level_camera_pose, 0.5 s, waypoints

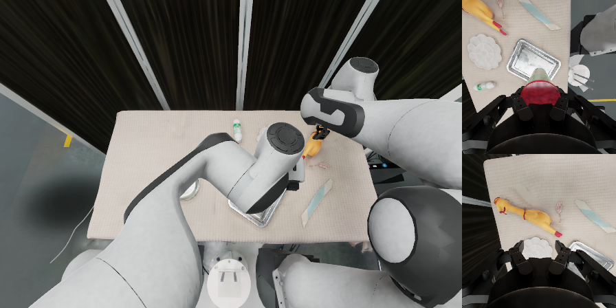R 337 704 415, 1 100 3, -9 3 -100, 72. L 90 640 169, -2 100 1, -8 1 -100, 66. Camera 882, 0 92 40, 100 0 0
R584676354501600503491503400072 L523660292498600501492501400066

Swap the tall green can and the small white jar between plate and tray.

R585676353500600500494500400072 L528674297500600500495500400026
